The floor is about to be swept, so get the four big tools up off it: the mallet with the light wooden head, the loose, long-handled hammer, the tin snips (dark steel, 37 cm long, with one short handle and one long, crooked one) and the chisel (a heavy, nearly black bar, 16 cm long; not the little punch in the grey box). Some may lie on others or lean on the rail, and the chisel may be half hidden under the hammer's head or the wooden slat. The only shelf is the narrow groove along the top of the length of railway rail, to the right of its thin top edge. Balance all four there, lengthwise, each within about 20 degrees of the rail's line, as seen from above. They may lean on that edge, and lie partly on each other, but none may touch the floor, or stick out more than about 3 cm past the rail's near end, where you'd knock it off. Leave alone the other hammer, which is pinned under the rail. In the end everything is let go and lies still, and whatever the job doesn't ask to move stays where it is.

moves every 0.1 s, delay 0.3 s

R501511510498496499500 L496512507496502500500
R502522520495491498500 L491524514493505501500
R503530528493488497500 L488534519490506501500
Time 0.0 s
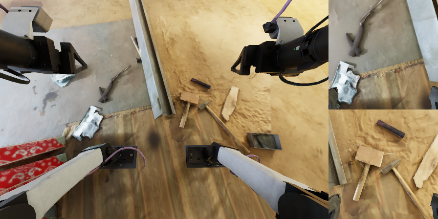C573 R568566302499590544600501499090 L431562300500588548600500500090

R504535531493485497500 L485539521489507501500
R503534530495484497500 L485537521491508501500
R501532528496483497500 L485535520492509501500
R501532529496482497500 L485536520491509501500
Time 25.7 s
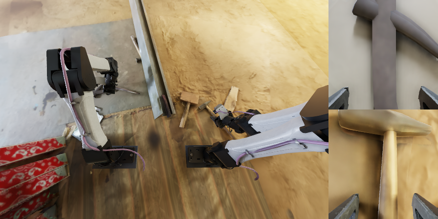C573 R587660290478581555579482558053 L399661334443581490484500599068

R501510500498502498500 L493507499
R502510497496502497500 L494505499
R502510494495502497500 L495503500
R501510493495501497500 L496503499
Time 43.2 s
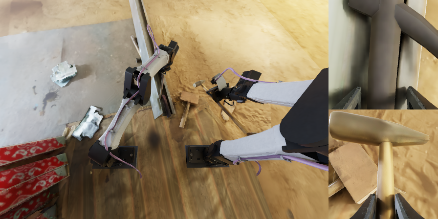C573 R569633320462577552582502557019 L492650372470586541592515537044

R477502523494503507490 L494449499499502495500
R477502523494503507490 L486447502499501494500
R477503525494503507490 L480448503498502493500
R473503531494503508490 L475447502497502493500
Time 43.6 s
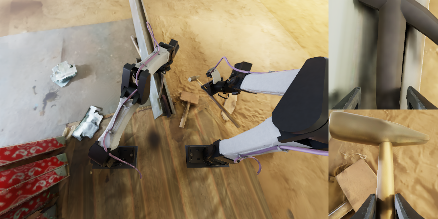C573 R560632329456576548582513555019 L491646369469587538592517536044

R478503525496503506490 L481454501497502494500
R475502524495503507490 L478456498497503494500
R474501526495503508490 L469456496496502495500
R471501534495503509490 L464459493494502494500
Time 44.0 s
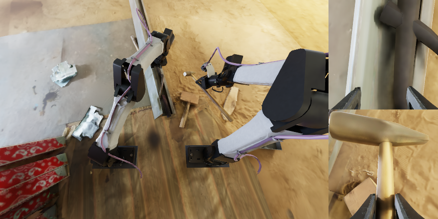C573 R553632337452575545582522553019 L486636370474590536593512536044

R476500527497502507490 L476461497497502493500
R474499525497502508490 L478466494496503492520
R473499526496503508490 L479469491495504491520
R469499533495504509490 L473468489493503490511
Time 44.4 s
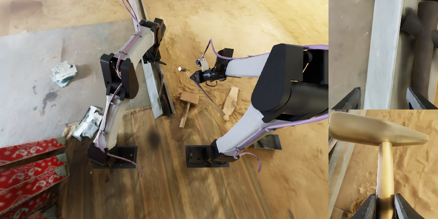C573 R545632345447574542582530549019 L476629370476592531592512537044

R474499527497503507490 L478471491495503491500
R473497526497503508490 L476481491495502491516
R473497528497503509490 L477493489493502491516
R470497536497504510490 L476499489493502490509
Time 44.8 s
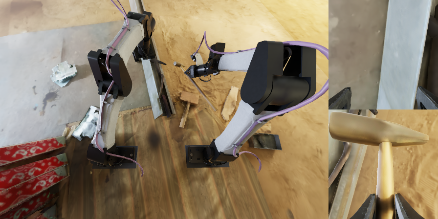C573 R537631352443571541580538546019 L469626368480595526593509536064

R476498529499503507490 L483495494496502491500
R474496528499503507490 L479493494496504489510
R472495530499504508490 L476487496498505487510
R468493538499505509490 L472487494498506485506
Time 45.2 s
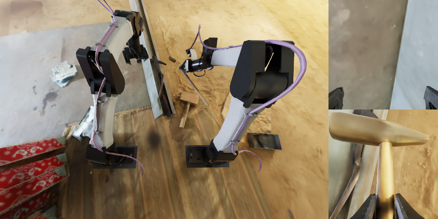C573 R528631361437568539578548540019 L458628365486598516592508538079

R475494531500504507490 L478485496500505487500
R473492530501504507490 L480487496500505487500
R472491532501505508490 L485491495499505486500
R469491539501506509490 L484497492496505485500
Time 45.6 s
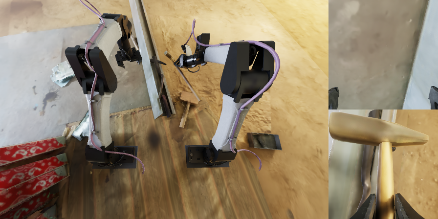C573 R521630367434565538575556535019 L449631363493599510593503537088

R475492532503505507490 L491497492497505487500
R473490531503506507490 L495497494497504491500
R471488533503507508490 L503500494497504493500
R466485541505508509490 L508500495498504494500
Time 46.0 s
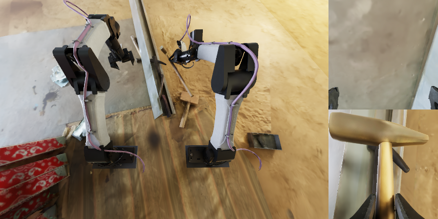C573 R511629376430560539571564529019 L439632361503600507593495536088

R473485535507507507490 L509499496498503495500
R471487533507507508490 L509499496498503495500
R471488533508508508490 L508499496498502496500
R472488536509509508490 L507499497499502496500
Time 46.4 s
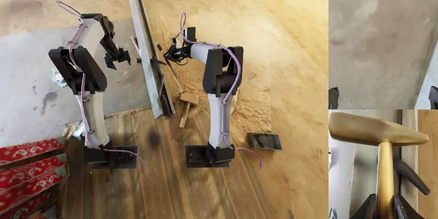C573 R502629382428557539567571521019 L436632361506600506593492536088

R474487534510508507490 L505499498
R481485530511508505490 L503500499
R487486528512507503490
R491488526513507502490
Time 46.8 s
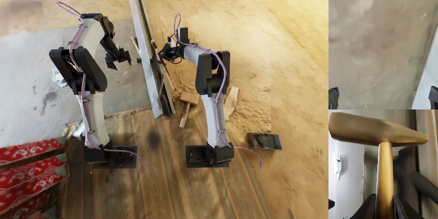C573 R493630386425552540561578515019 L437631360510599504593490535088

R494489526515507501490
R494490525515507500490
R494490524515507500490
R493490524515506499490
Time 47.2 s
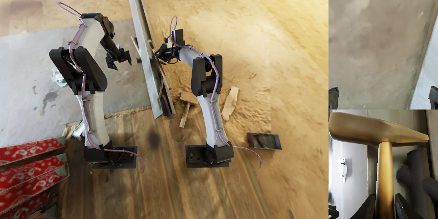C573 R487632388423550540558581511019 L438631360511599504593488534088

R493490524516506499490 L499498501
R494488525516506499490 L499498502
R497486524516506499490 L499497502
R499484524516506499490 L500497502
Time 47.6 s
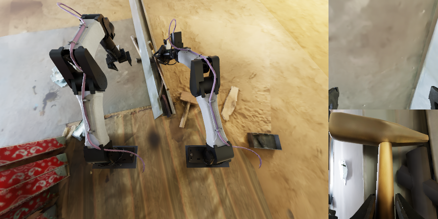C573 R486634388423549541557582509019 L438632359511599503593488534088

R501482524516506499490 L499498502
R501482524516506499490 L499498502
R501482524516506498490 L500497502
R501482524516506498490 L500498501
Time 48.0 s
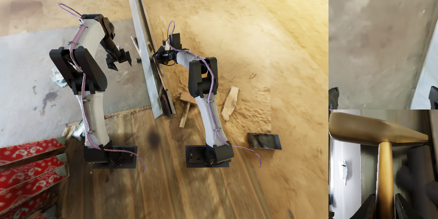C573 R484636388423549540556582509019 L438632359511599503593488534088

R501482522516505498490
R502484519514504499490
R501486514511503499490
R500489510509501500490
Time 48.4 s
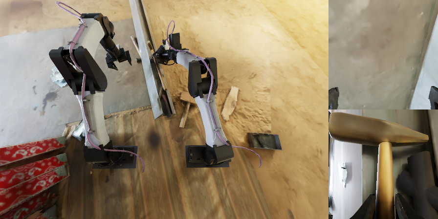C573 R484635390424548544557581510019 L438631360511599504593488534088

R499492506506500500490
R499494503504500501490
R499498501
hold
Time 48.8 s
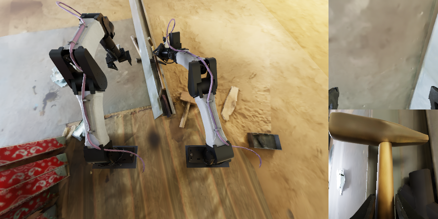C573 R485633394426545550559580515019 L438631360511599504593488534088

R500502498
R500504497 L499498501
R500504497 L499498501
R500504497 L499498501
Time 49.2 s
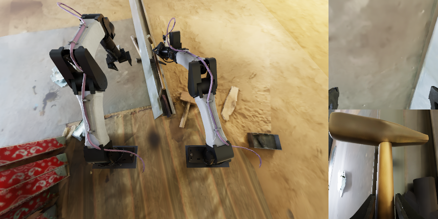C573 R484631395426542552558579519019 L438632360511599503593488534088

R500504497 L499498501
R500503497 L499498502
R500501498 L499497502
L499497501
R500496500 L500497502
R500496500 L500497502
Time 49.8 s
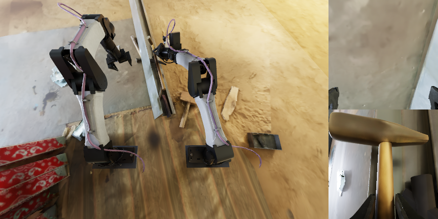C573 R485632395426543551558579518019 L438632359511599503593489534088

R500496500 L500497501
R500496501
R500495501
R500496501
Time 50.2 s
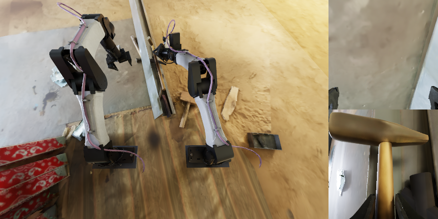C573 R484633394426543551558579517019 L438632360511599503593488534088

R491501499501501501490
R483505498502502501490
R479508497503503501490
R481509497503503501490
R489513499502503500490
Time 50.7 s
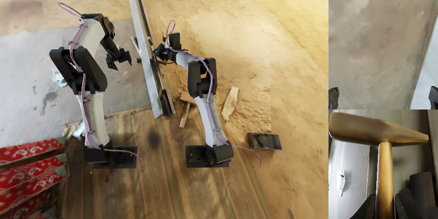C573 R484633394426543551558580517019 L438632360511599504593488534088

R499514503502503500490
R504514504
R505518504
R506523503
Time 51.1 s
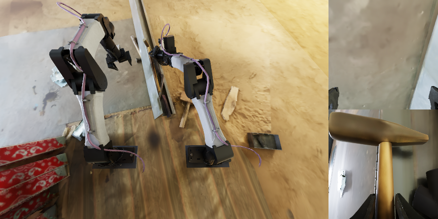C573 R477634392426542552558580518019 L438632360511599504593488534088

R506526502
R507528502498502499490
R508528502498502499490
R508526502498502499490
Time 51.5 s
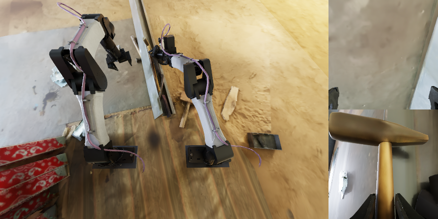C573 R477633393425539554557580520019 L438632360511599503593488534088

R507523502
R506521502
R505520501
R505519501
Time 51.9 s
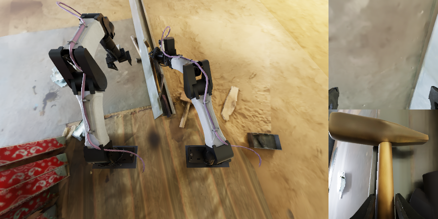C573 R477636393426540554557580519019 L438631360511599504593488534088

R505518501
R505518501
R504517500
R503513500
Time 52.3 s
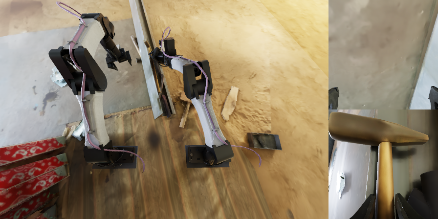C573 R478637393426540554557580519019 L438631360511599504593488534088

R501506500
hold
hold
R501501501500500499514
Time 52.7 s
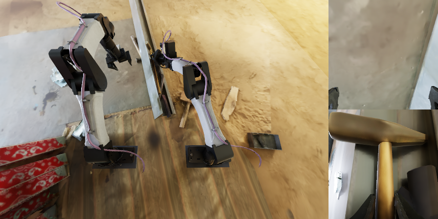C573 R479641393426540554557580517019 L438631360511599504593488534088

R501501501500500499506
hold
R501510496497500498500
R501511495496500499500
R501510495496500499500
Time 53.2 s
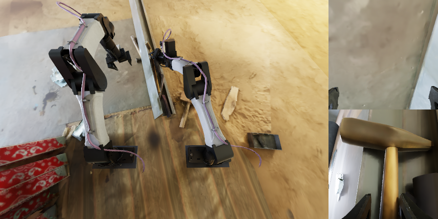C573 R479638394426538556557580520027 L438631360511599504593488534088

R501510496496501499500
R501510496496501499504
R501510496496500499500
R501510496496500499500
R501510495496500499500
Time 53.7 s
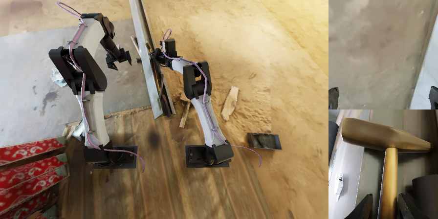C573 R479638395426538556557579521025 L438631360511599504593488534088

R501510495496500499500
R501510495496500499500
R508504491496500499500
R515498486497500499500
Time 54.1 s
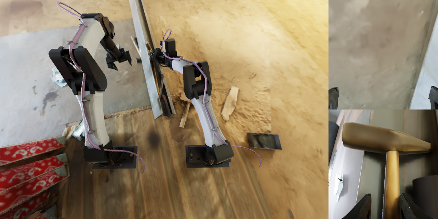C573 R479638395426538556557579521028 L438631360511599504593488534088

R525487481500497496500
R531478478503493493500
R536473482506492492500
R538471481508488490500
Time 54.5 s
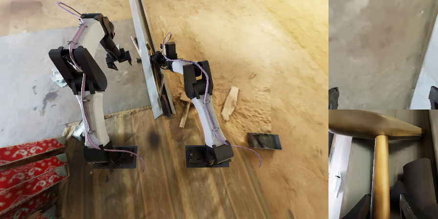C573 R480642391427541554558580518028 L438631360511599504593488534088

R535471477510484488500
R524475478509485489500
R523482473509483489500
R525488469508482488500
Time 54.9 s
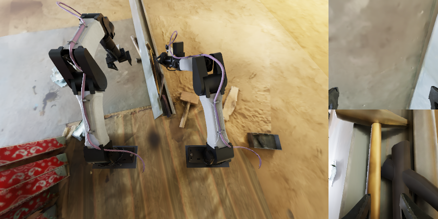C573 R492638383427547549563574523029 L438631360511599504593488534088

R524493469506484489500
R527495468507484489500
R529496467508484488500
R529497466508485488500
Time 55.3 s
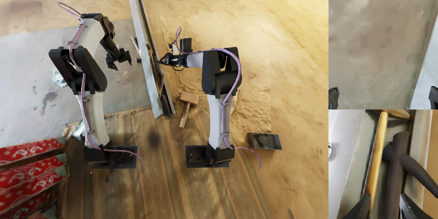C573 R499634376425552542566565538029 L438631360511599504593488534088

R529500465507485488516
R528501464507484488516
R528504463507484488509
R529504461506483489516
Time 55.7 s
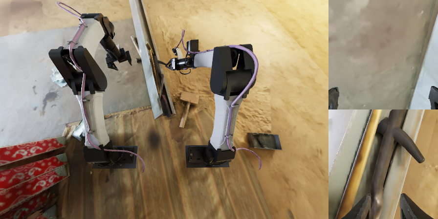C573 R509636367427558536568554550032 L438631360511599504593488534088

R530503460506483489516
R530502460506483489508
R532500459506483488516
R532499460506483488516
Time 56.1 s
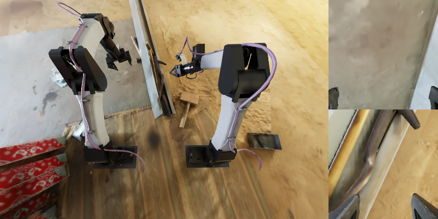C573 R518639357430565529566543562055 L438631360511599504593488534088

R534499461506484487509
R536499461505485487516
R537500461505485486516
R536500462504485486509
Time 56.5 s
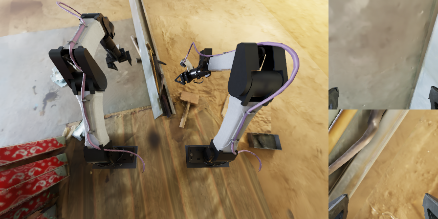C573 R526640348432570524560533573074 L438631360511599504593488534088

R536501461504485486500
R534501461503485486500
R531501462502486488500
R523500469500488490500
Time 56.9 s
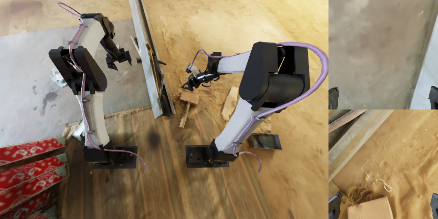C573 R539640338440577522553518583089 L438631360511599504593488534088

R518502471499489492500
R514504473498490493500
R511505473497492494500
R510504475497493495500
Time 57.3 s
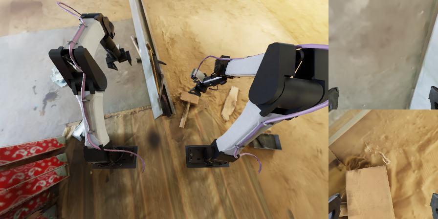C573 R547641331446581520545508589089 L438631360511599504593488534088

R509502478497495496500
R508500480497496496500
R508500481497496497500
R507500482497496497500
